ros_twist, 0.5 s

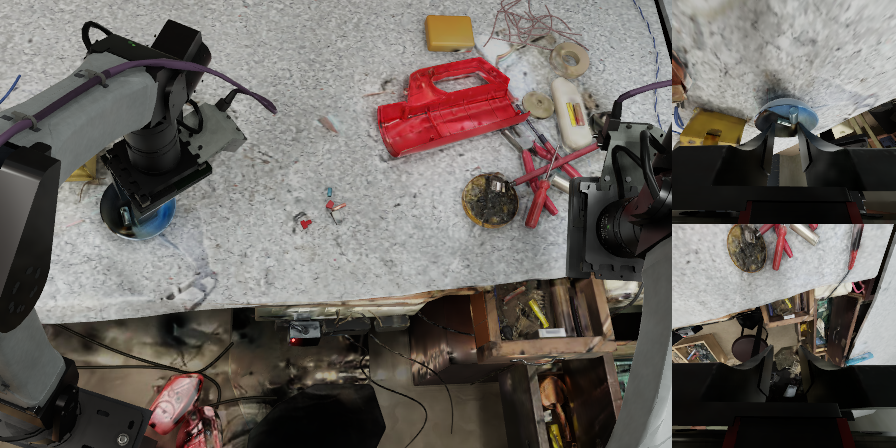R 314 -292 178, 35 -7 -94, 22 -96 15, 39. L 268 231 35, -4 0 -100, -59 -80 2, 35. Camera -2 -3 843, 37 -1 -93, 28 -95 13

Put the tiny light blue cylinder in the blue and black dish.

right_twist: {linear: {x: 0.000, y: 0.000, z: 0.000}, angular: {x: 0.00, y: 0.00, z: 0.00}}
right_gripper: {position: 0.040}
left_twist: {linear: {x: 0.000, y: 0.001, z: 0.000}, angular: {x: 0.00, y: 0.00, z: 0.00}}
left_gripper: {position: 0.035}
